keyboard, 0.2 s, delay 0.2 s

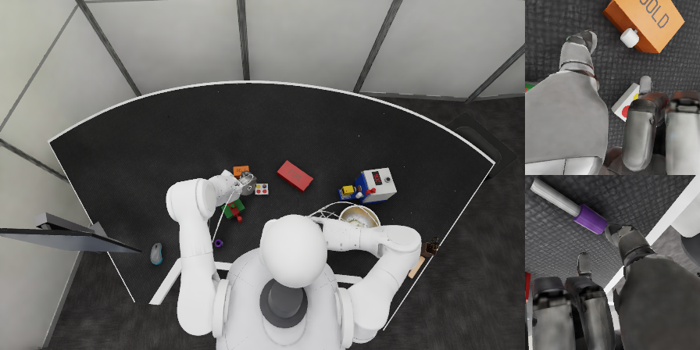R 49 1234 216, -9 99 -4, 88 6 -47, 35, tips -53 -75 197, -50 -118 197, -28 -79 95, -8 -80 88, 11 -86 81. L -98 1230 501, -22 70 67, 97 11 21, 69, tips -58 60 193, -58 143 194, -26 85 90, -5 87 85, 13 92 75. Camera 1293, 0 92 40, 100 0 0

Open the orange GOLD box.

L> f1 w2 x38 thumb 4 9 -2 index 4 -11 -2
